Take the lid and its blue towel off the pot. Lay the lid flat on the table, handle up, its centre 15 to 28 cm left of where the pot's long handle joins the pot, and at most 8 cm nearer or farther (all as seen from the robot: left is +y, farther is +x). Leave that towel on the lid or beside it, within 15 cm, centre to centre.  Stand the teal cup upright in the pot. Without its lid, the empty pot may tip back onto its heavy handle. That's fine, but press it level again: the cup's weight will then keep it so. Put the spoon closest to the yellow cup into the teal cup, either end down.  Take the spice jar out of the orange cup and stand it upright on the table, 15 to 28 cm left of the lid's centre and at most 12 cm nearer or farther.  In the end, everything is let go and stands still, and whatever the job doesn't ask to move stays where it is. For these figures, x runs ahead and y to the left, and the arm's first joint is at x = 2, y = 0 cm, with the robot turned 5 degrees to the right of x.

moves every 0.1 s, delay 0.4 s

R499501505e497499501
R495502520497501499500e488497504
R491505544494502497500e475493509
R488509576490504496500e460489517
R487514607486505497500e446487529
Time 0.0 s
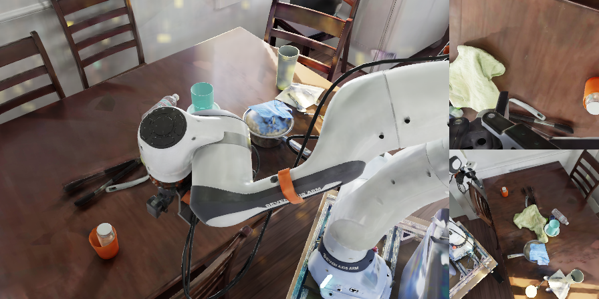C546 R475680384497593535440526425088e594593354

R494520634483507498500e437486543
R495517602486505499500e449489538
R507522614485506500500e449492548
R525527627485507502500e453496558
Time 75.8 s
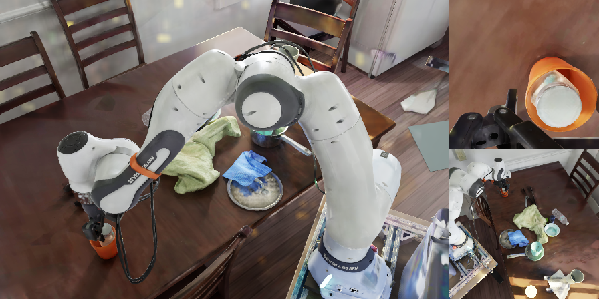C546 R419742400502600500473501404074e521616401

R496500501
R498499501
hold
hold
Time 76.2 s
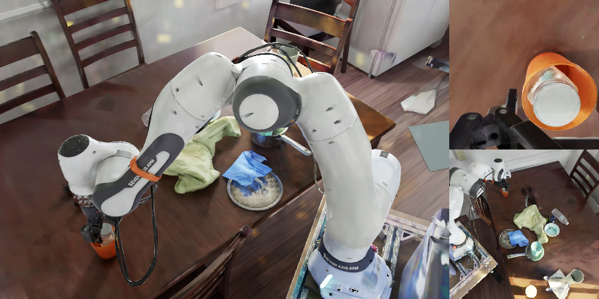C546 R418744399500600500473500404074e520617401

hold
hold
hold
hold
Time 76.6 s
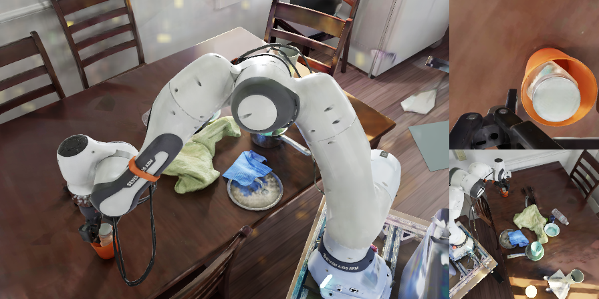C546 R416744399499600500472500404074e520617401

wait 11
R502500500500500500460
R501499500500500500460
R501499500500500500460
R501499500500500500460
R501499500500500500460
R501499500500500500460
R501499500500500500460
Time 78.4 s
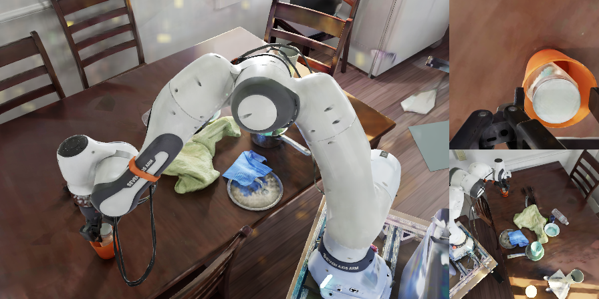C546 R417744399500600500472500404058e520617401

R501499500500500500460
R500499500500500500460
hold
hold
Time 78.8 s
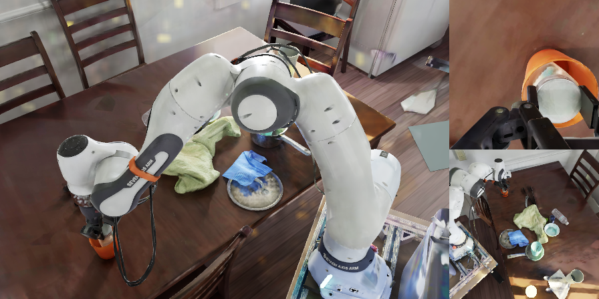C546 R417744399500600500472500404042e520617401

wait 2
R500480499
R499461498
R497441497
R496426495
R501421496
R506423498
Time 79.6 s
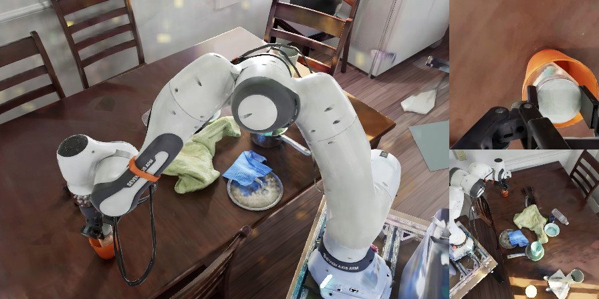C546 R417743400500600500472500404042e520616401

R533448506
R556471514497499500490
R579494521
R591505525
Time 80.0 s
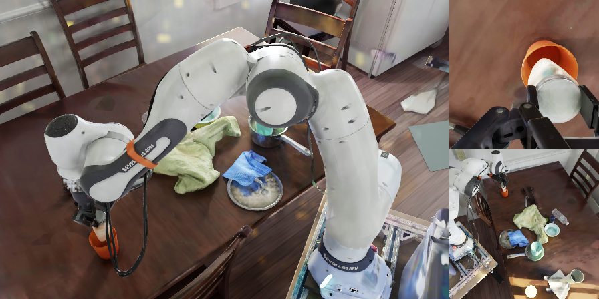C546 R417726399500600502472502404042e525610398

R594508525
R594507524500500503490
R592505523501500504490
R591503524502499505490
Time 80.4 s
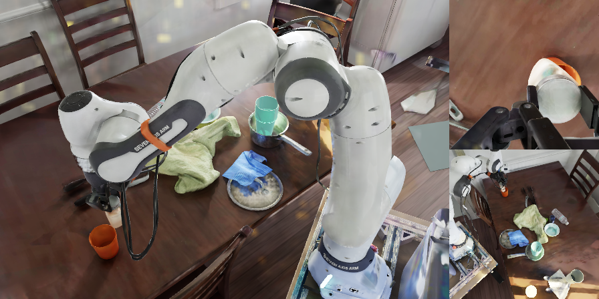C546 R431714403502600500472501404042e539600393

R589502525502499505490
R588501527502499505490
R576509525503499505490
R563517522503499505490
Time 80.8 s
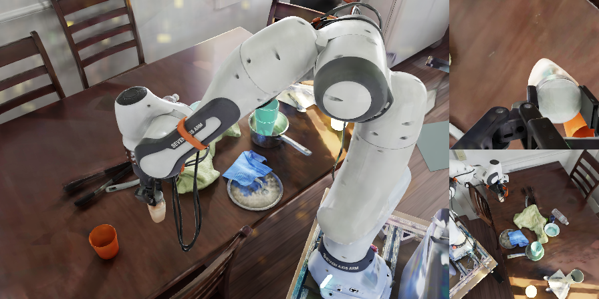C546 R458719411504600498472499404042e554592384

R539531514503499505490
R518542509502499504490
R502545505501499504490
R492546505500499503490
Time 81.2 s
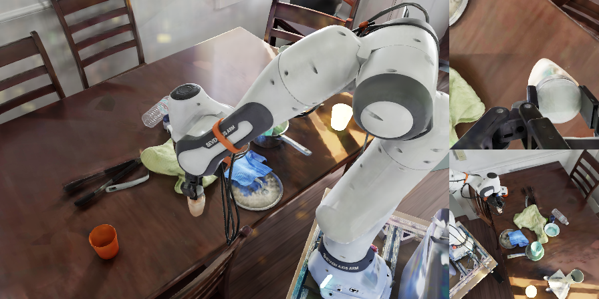C546 R485722418504600498472499404042e567588373

R487538505499499503490
R485530505
R484523505
R483518505
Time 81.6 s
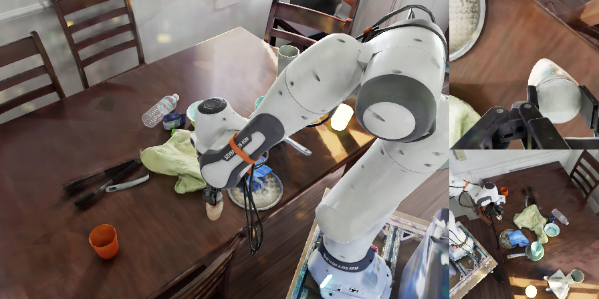C546 R496733420502600501472501404042e567588373

R483512505
R483507505
R483503506
R483501507
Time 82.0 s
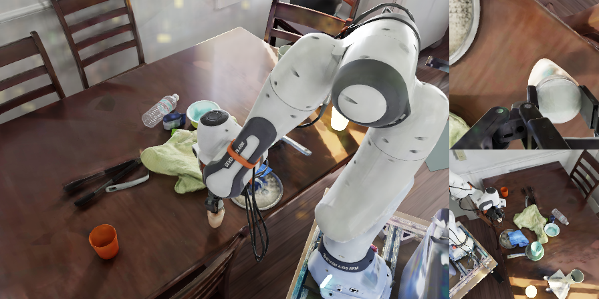C546 R497741420502600499473500404042e561589381

R483500507501500503490
R483501507
R485501505
R490502503
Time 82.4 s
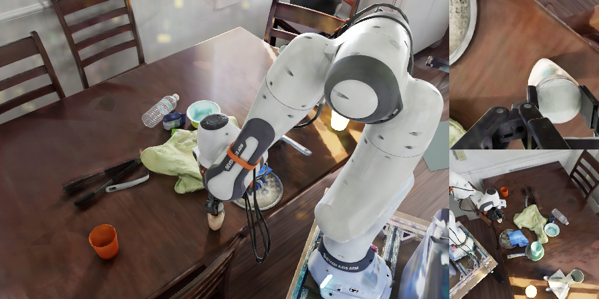C546 R497744420502600499473500404042e559590383

R495502501
R498501500
hold
R502500499
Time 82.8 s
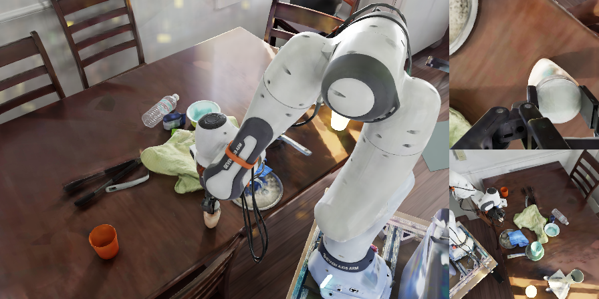C546 R493743421500600500473500404042e558590385

R502500499
R502500499
R502500499
R502500499
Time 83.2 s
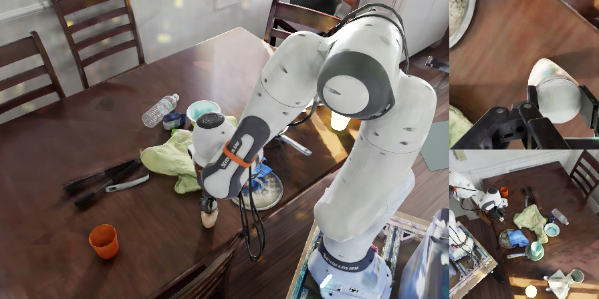C546 R492744422499600500473500404042e557591386

R502500499
R502500499
R502500499
R502500499
R502500499
R502500499
R502499499
R502499499
R502499499
R502499499500500500524
R502499499500500500524
R501500499500500500524
R500499500500500500518
R498498501500500500509
R497498501
R497498501
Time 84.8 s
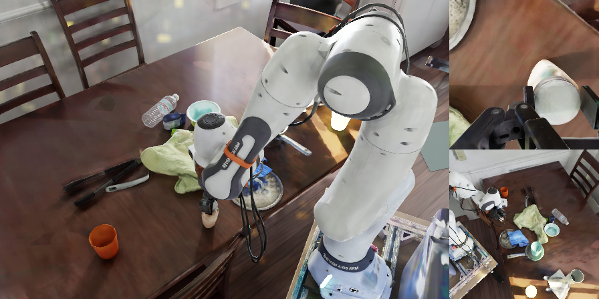C546 R493744421500600500473500404052e558591386

R497499500
R498499500
R498500500
hold
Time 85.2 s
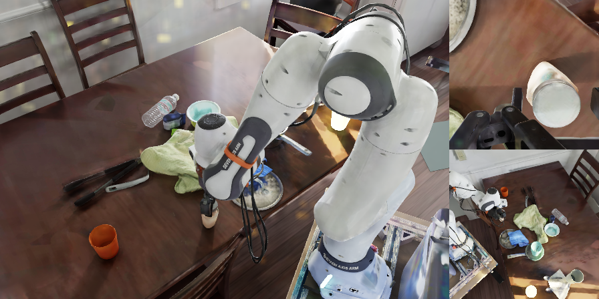C546 R493744421500600500473500404066e558591386

hold
R498486500
R499472500
R498454500500500500505
R497441501500499500505
R495433502501498500514
R494431503501498500509
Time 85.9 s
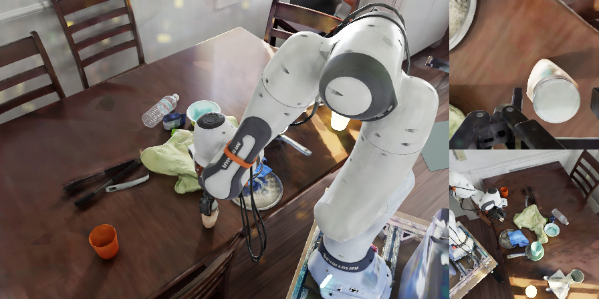C546 R492743422500600500472500404066e559590384

R494437504500499501515
R494444504499499501508
R497464503498499501507
R499481501
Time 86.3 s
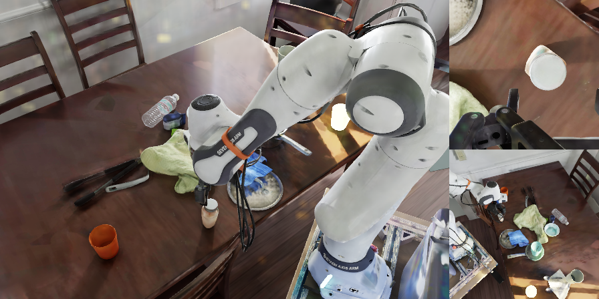C546 R490728422501600500472500404076e566589373

R501495500497498500500
R501502499497498500500
R501503499497499500500
R500502500
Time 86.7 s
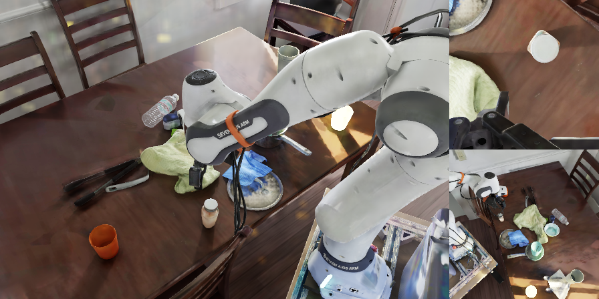C546 R488712423500600502471502404088e574589364

R500502500
R499502500
R498501500
R498500500
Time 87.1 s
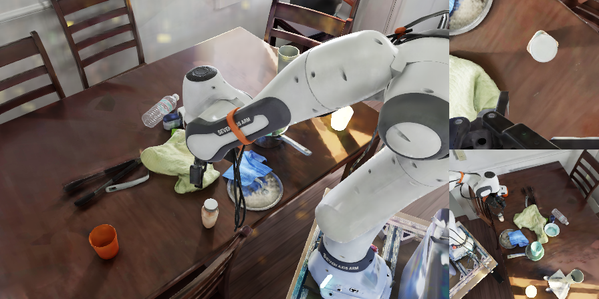C546 R488711423500600501472501404088e575589363

R498500500
hold
hold
hold
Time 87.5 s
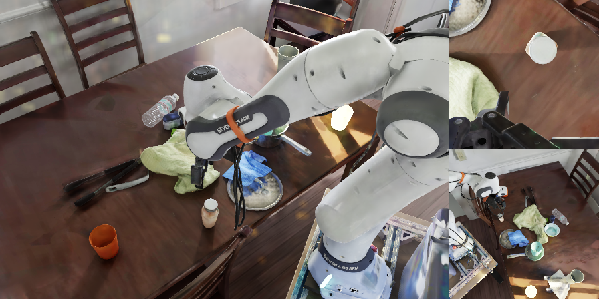C546 R488711423500600500472500404088e575589364

hold
hold
hold
hold
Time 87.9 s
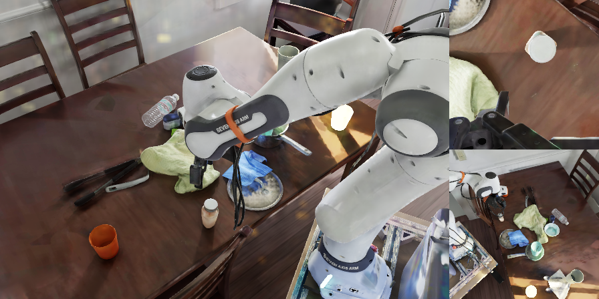C546 R488711423500600499473499404088e575588365

hold
hold
hold
hold
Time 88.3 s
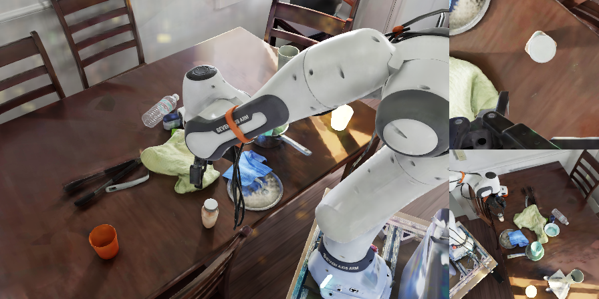C546 R488711423500600499473499404088e574588365

hold
hold
hold
hold
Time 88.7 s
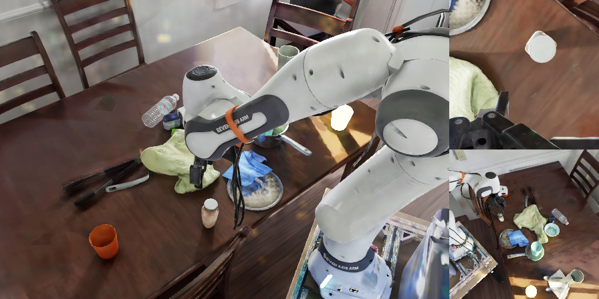C546 R488711423500600499473499404088e574588365

done
